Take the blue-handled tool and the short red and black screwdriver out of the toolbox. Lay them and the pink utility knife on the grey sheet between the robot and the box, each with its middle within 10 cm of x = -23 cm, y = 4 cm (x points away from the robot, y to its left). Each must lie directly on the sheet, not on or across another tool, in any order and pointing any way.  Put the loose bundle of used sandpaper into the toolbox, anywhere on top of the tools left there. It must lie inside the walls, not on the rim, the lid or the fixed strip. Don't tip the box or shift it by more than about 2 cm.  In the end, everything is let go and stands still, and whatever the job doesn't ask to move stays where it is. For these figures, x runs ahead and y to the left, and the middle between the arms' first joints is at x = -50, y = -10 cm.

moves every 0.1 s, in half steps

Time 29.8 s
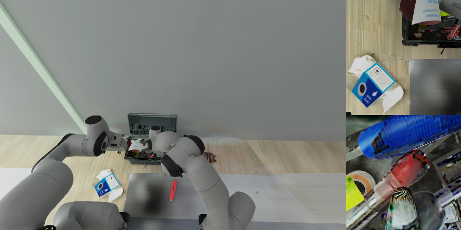C548 R467791396490597479589499454024e516662331 L415707358500600497600500498077e414618245

R535414520520492488500
R532432512515496492506
R529452509509500496500
R528464508508500497500
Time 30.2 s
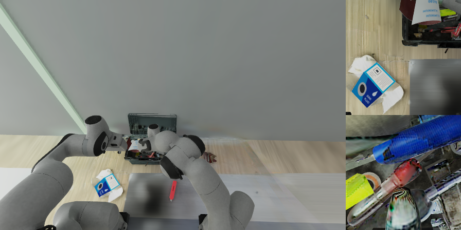C548 R468784398495599484590497457023e515657328 L415707358500600497600500498077e414618245

R526468511508500497500
R523468512508500497500
R519468510507502499500
R513472505
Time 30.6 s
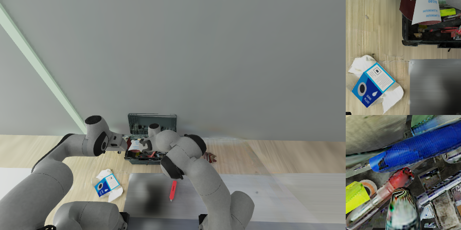C548 R470781399497599487590497457023e516655327 L415707358500600497600500498077e414618245

R507484499
R503494499
R500504500
R497508501
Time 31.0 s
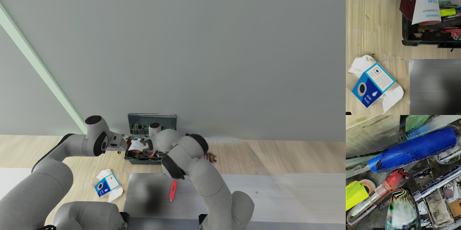C548 R472779399496599487590498456023e517652326 L415707358500600497600500498077e414618245

R496508503
R495508504
R495508504
R495506504
R495506504
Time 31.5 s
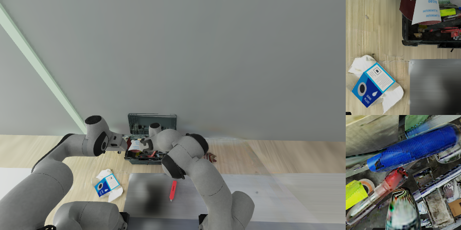C548 R472779398496599487590498456023e517652326 L415707358500600497600500498077e414618245

R495506504
R495506504
R495480504
R494452503
R492412498
R493374492499498502500
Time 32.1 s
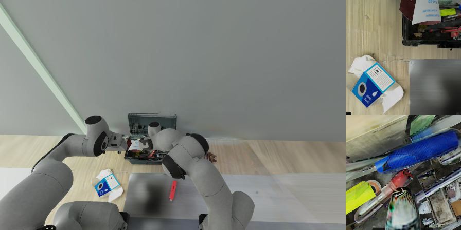C548 R470775400496599488590499456023e518650325 L415707358500600497600500498077e414618245

R488366453496492503500
R485370417495486502500
R485412386493480501500
R486450371491478500500
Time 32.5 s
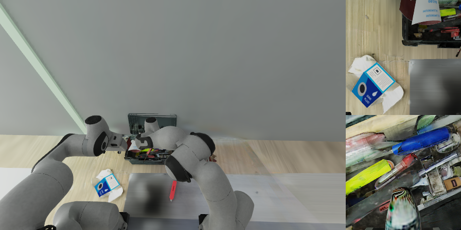C548 R465760393495599487592500462023e521641319 L415707358500600497600500498077e414618245

R490478368491478500500
R501490403494482499500
R503490412496482500500
R501488412497480501500
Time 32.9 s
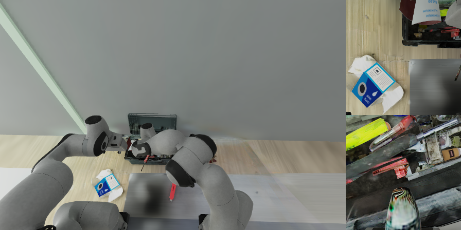C548 R462760379497599483595498469023e521637314 L415707358500600497600500498077e414618245

R496486401496476503500
R498482418498480504500
R497488415498480504500
R495496414498480504500
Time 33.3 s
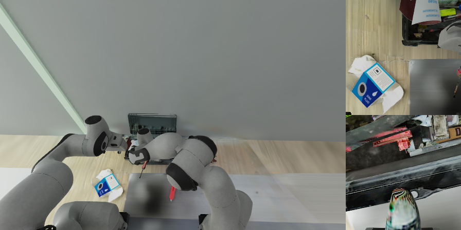C548 R458761368497598482597498477023e521635311 L415707358500600497600500498077e414618245

R491502405496478503500
R486524411496480503500
R482542423497482501500
R482558436499486502500
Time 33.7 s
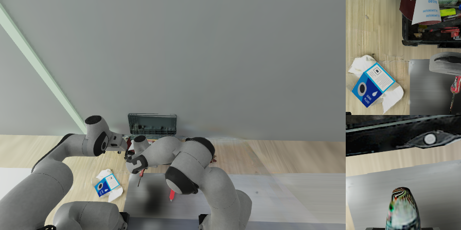C548 R454765357498598480599499485023e519635309 L415707358500600497600500498077e414618245

R480578456499490502500
R478592468499492502500
R476600476
R480574487
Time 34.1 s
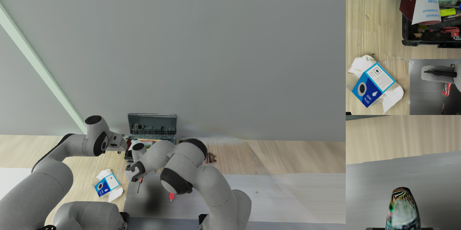C548 R452777351499598481599499488023e514641311 L415707358500600497600500498077e414618245

R473572491
R468574492
R464576490
R469566490
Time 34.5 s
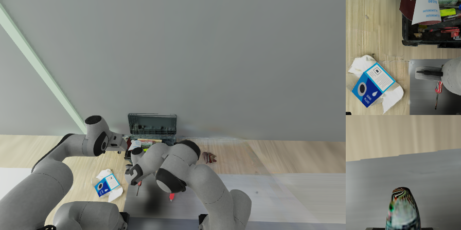C548 R449787350499598480599499489023e509648314 L415707358500600497600500498077e414618245

R472562490
R475554491
R477548492
R479540493
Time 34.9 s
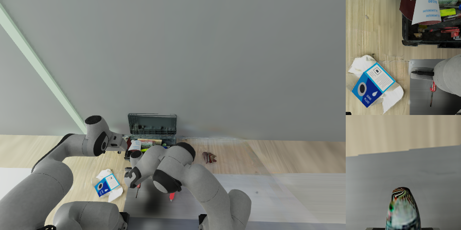C548 R446795348499598480599499490023e506655315 L415707358500600497600500498077e414618245

R482534495
R486528497
R490524497
R492524498
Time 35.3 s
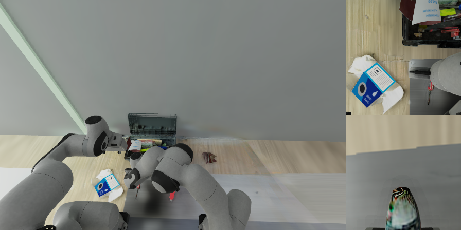C548 R445799348499598480599499490023e504658316 L415707358500600497600500498077e414618245

R492520498
R493520496
R493518496
R495514497499504502519
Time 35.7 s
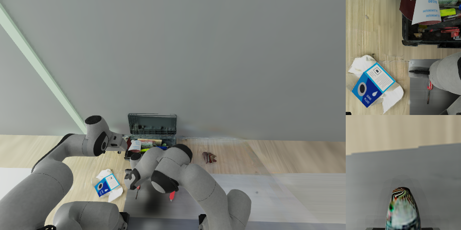C548 R445801348499598480599499490026e504660317 L415707358500600497600500498077e414618245

R495510497499504502519
R494506499499504502513
R495506497
R495504497
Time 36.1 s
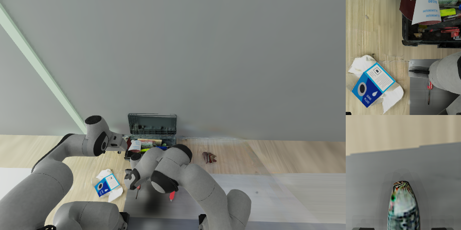C548 R444801348498598480599499488042e503660317 L415707358500600497600500498077e414618245

R496506498
R498504499
R501504503
R502502505
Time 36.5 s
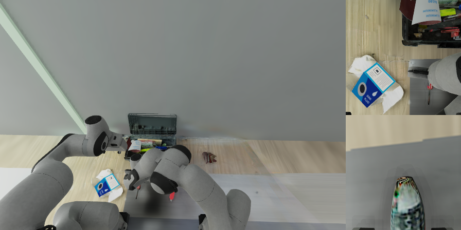C548 R444802347498598480599500487042e503661316 L415707358500600497600500498077e414618245

R503500504
hold
hold
hold
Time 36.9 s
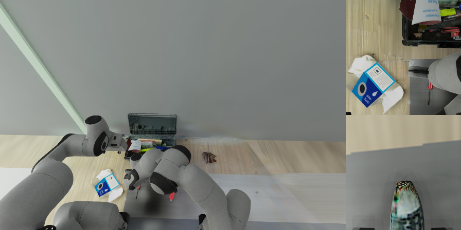C548 R444802348498598480599500488042e503661316 L415707358500600497600500498077e414618245

hold
R500474500
R500450500
R506410501500498500500
R515370501
R544348507504492497511
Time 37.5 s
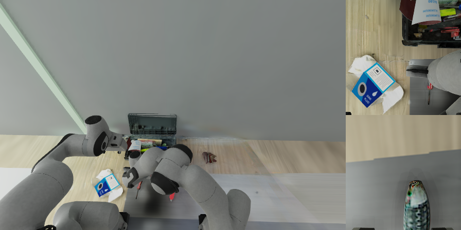C548 R442794350496598481599502488043e505656314 L415707358500600497600500498077e414618245

R571338510506486497511
R573378502505488494533
R592388505508484493526
R602396508511480492515
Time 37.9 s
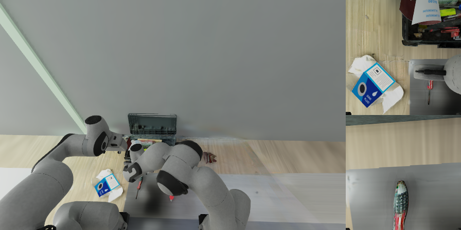C548 R448776354497599485600503494079e512642310 L415707358500600497600500498077e414618245

R613396525514478494500
R620390538516476495500
R611406551514478498500
R599426556512480499500
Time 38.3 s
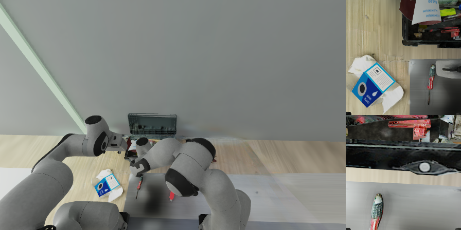C548 R460764363498600492600502505078e521633307 L415707358500600497600500498077e414618245

R585446558511482501500
R572470565509484500500
R560486570509486500500
R553496575508486502500
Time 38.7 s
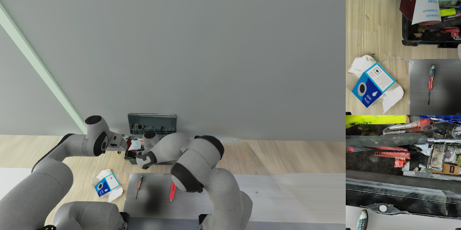C548 R469759374496600496599505512078e526630309 L415707358500600497600500498077e414618245

R545500582510488503500
R539504586510488503500
R530510581508488502500
R523514564506490501500
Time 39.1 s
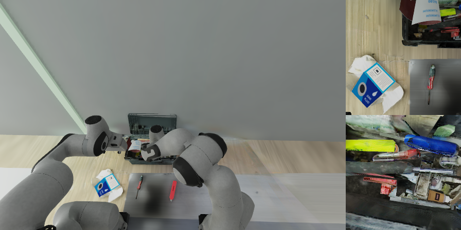C548 R475758386493600501598507517078e528631313 L415707358500600497600500498077e414618245

R515516553504492502500
R511514544502494501500
R508512536502494501500
R508510531
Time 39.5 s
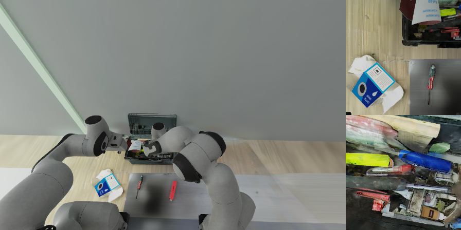C548 R477760393492600502598507520078e529634317 L415707358500600497600500498077e414618245

R507508526502496501500
R507508522
R508506520502496501500
R508506520
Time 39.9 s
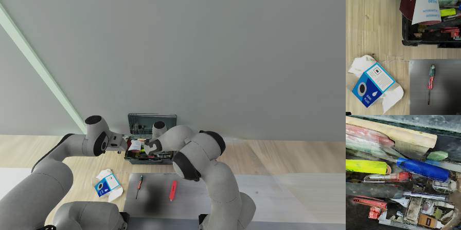C548 R478760397492600503597507521078e529635319 L415707358500600497600500498077e414618245

R508506520501496503500
R508506515
R506506510
R503506506
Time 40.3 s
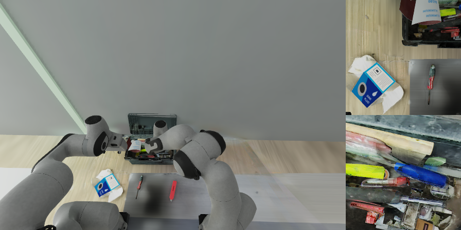C548 R479760399491600504597508522078e529636320 L415707358500600497600500498077e414618245

R501504503
R500504500
R502504501
R504504502
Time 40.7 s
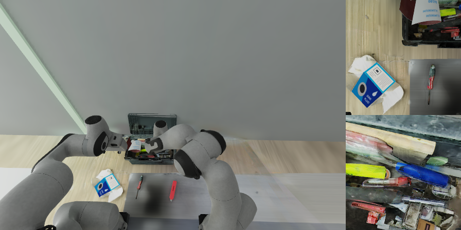C548 R479761399490599503597509522078e530636321 L415707358500600497600500498077e414618245

R504502502
hold
hold
hold
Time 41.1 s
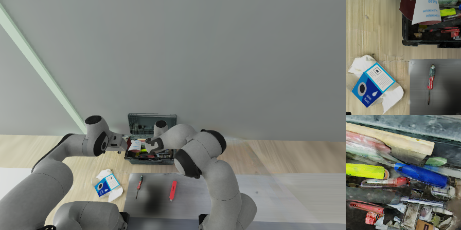C548 R479761399490599503597509523078e530636321 L415707358500600497600500498077e414618245

hold
hold
hold
R499514511511500501500
R496530521521498504500
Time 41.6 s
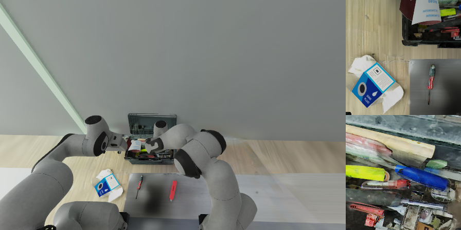C548 R478761400489599506597509524078e530637322 L415707358500600497600500498077e414618245

R497546528529498504500
R500558525533496506500
R501562523536496505500
R501558523536496505500
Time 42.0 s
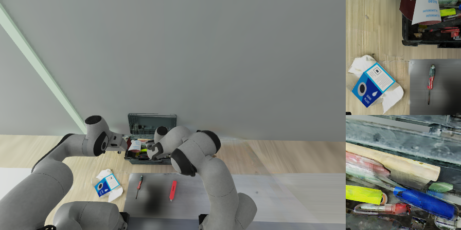C548 R477769405485596523596509527078e526643325 L415707358500600497600500498077e414618245

R503554524536496505500
R504550527536496505500
R504548531537496503500
R503548533537496503500
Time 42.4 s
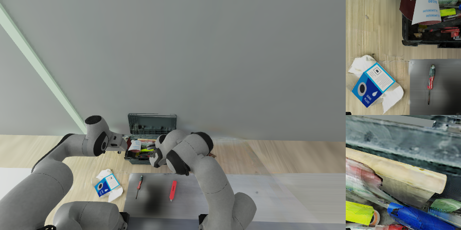C548 R477777409480590540595508530078e522652329 L415707358500600497600500498077e414618245

R501550537530496502500
R497554539526496502500
R498552538518498500500
R500548538513498500500
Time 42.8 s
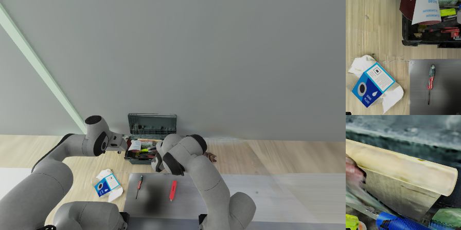C548 R477785412478584549594506533078e518661332 L415707358500600497600500498077e414618245

R500538530508500497500
R501530523504500497500
R503518511493498496500
R504508502484494496500
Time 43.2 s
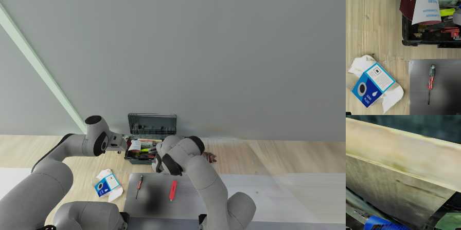C548 R476791414478584549594505534078e517667334 L415707358500600497600500498077e414618245

R506498497477494497500
R507490495472494497500
R512486490471494496500
R511482483469492495500
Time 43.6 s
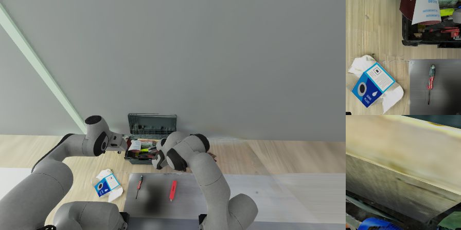C548 R476792413477590537593509535078e523665338 L415707358500600497600500498077e414618245

R510484481469490495500
R511484479469488495500
R510484476470488493500
R511486474471488491500
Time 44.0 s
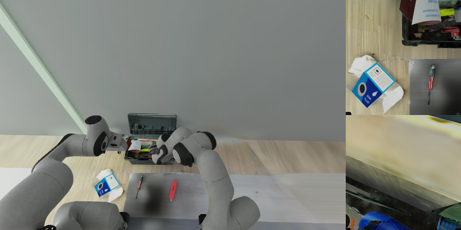C548 R477792411477595522592514538078e530662341 L415707358500600497600500498077e414618245

R510488469472486490500
R509490466475482487500
R509484466478482486500
R510480469481482485500
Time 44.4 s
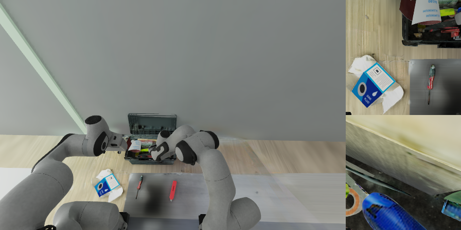C548 R477792407481598509590514542078e533660341 L415707358500600497600500498077e414618245

R512462477491482482500
R515442488499484479500
R525432491509486475495
R536430487514486469495
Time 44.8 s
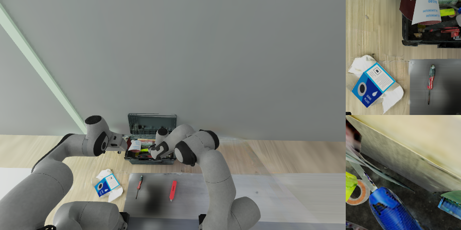C548 R478788407488599508587507549071e531657339 L415707358500600497600500498077e414618245

R546432477518490466491
R552436471519492465491
R543448470513496475495
R533460472507500483491
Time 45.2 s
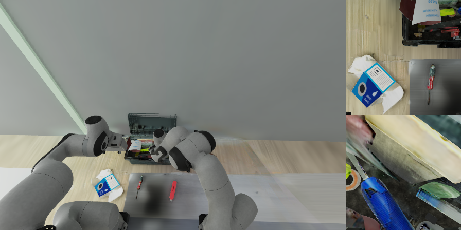C548 R482782406501599516584490554057e525652332 L415707358500600497600500498077e414618245

R525470477502502492491
R524478483500502496491
R523480487
R520478488
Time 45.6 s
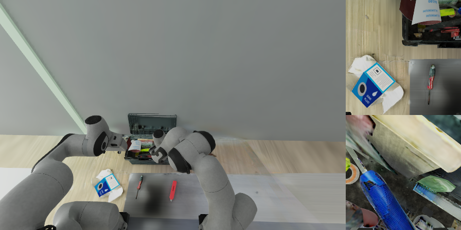C548 R483782405503599517583488554044e524650330 L415707358500600497600500498077e414618245

R515478488
R508482489
R502488492
R498496495
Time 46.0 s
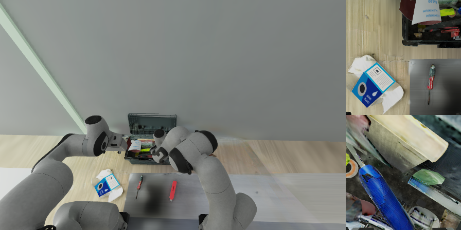C548 R485779404503598517584488553043e525647329 L415707358500600497600500498077e414618245

R498504499
R499506502
R500506504
R500506504
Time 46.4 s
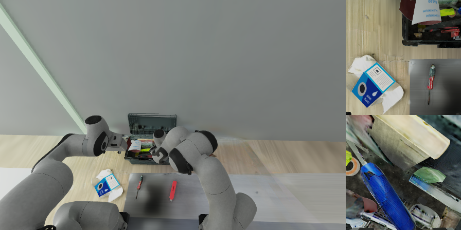C548 R485778403504598517584488553043e525647328 L415707358500600497600500498077e414618245

R497506505
R497506505
R497506505
R497506505
R497506505
R482508495494508508495
R467512485484516517495
R452514475477522526495
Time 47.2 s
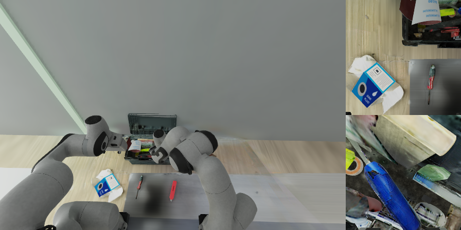C548 R483779402502599514586491550034e526647329 L415707358500600497600500498077e414618245

R445514471473526533493
R447514472472526537491
R448514475472526537491
R448514475472524537491
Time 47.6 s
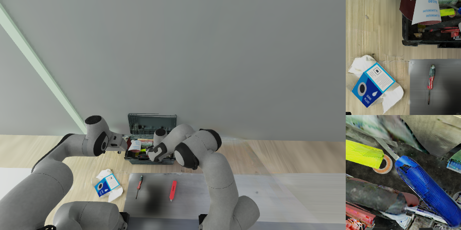C548 R477781397489599503592509539023e531648333 L415707358500600497600500498077e414618245

R446514474472524537491
R445522476474522536495
R444530477474522536495
R452546488482516529495
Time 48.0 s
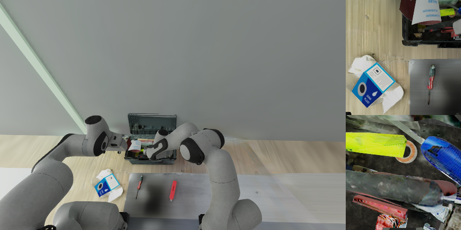C548 R470783391474596491593528524000e537652338 L415707358500600497600500498077e414618245

R460560499490512524500
R471560512495508518500
R477554517498506512500
R481534528501512512500
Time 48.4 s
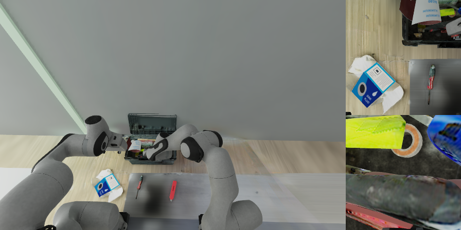C548 R467791390468594488592534518000e538660343 L415707358500600497600500498077e414618245

R482514538503516508500
R486502544503520506500
R488496545504522505500
R489498539504522505500
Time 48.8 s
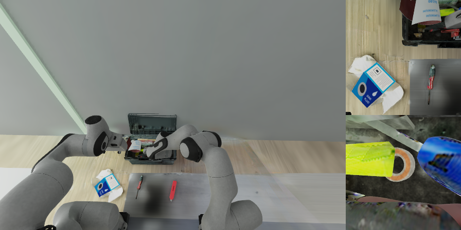C548 R466793395465593491593536510000e538663344 L415707358500600497600500498077e414618245

R490500533505520503500
R492486520504510500500
R496470512506502497500
R505456507509494491507
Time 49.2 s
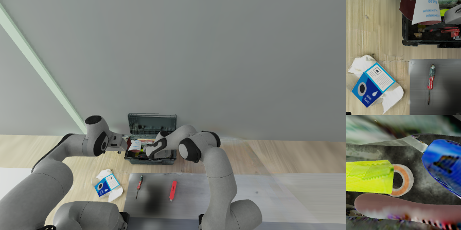C548 R465792398466594494593535507000e536663344 L415707358500600497600500498077e414618245

R514440503509486487507
R529440504513478480511
R543444504517472475510
R555452504521470473514
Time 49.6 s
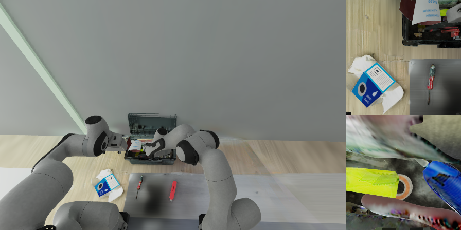C548 R468787401475597497595525519011e533658340 L415707358500600497600500498077e414618245

R558460501522470471510
R557464498520470470515
R556466500519470472510
R550466499518472474515
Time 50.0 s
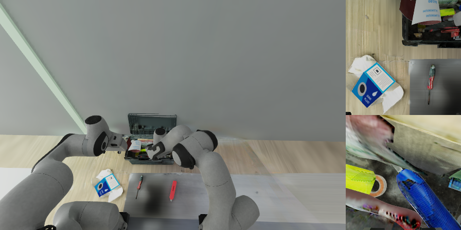C548 R475785403488599504593510534027e529654336 L415707358500600497600500498077e414618245

R547466497517474477510
R540468496513478480507
R529472492508486489500
R525474491507488490509
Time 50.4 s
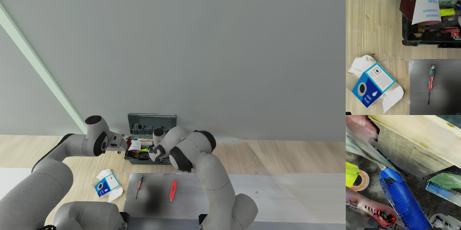C548 R480783404498599511589497545035e526651332 L415707358500600497600500498077e414618245

R524476492506488492509
R526476493507486490507
R526476493507486490500
R526474493510486489500
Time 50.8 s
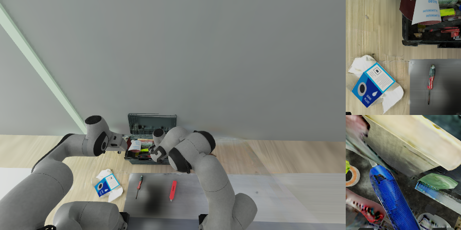C548 R483782405503599514586490550043e524650331 L415707358500600497600500498077e414618245

R519476490506490492500
R513478489504494497500
R507480486
R506482488
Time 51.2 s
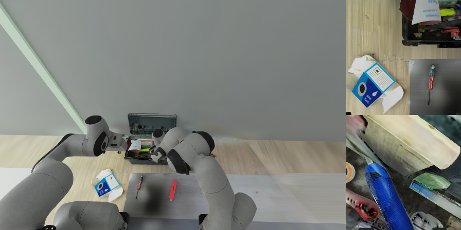C548 R484782405505599516584487552043e523650329 L415707358500600497600500498077e414618245

R506482488
R506482488
R506482489
R505486491
